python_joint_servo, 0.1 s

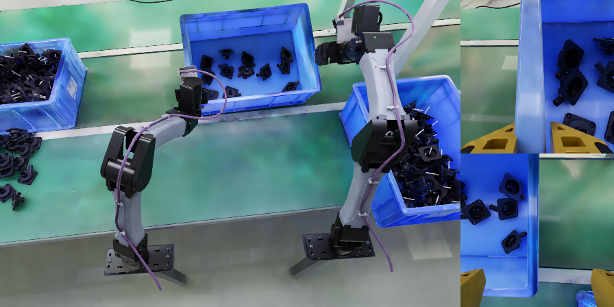R joints -6 119 128 -56 -8 -8, 544 -342 283, 68 7 -73, 9 -100 -1, 77. L joints -25 119 80 16 -28 -10, 557 130 171, 94 7 -34, 7 -100 -1, 16. Camera -151 18 938, 48 -1 -88, -6 -100 -2
right.servo_j([-0.100, 2.083, 2.235, -0.973, -0.141, -0.137])
right.gripper.move(0.077)
left.servo_j([-0.441, 2.077, 1.400, 0.283, -0.489, -0.181])
left.gripper.move(0.016)

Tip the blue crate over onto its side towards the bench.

right.servo_j([-0.074, 2.144, 2.251, -0.905, -0.121, -0.115])
right.gripper.move(0.076)
left.servo_j([-0.491, 2.035, 1.164, 0.648, -0.575, -0.124])
left.gripper.move(0.000)
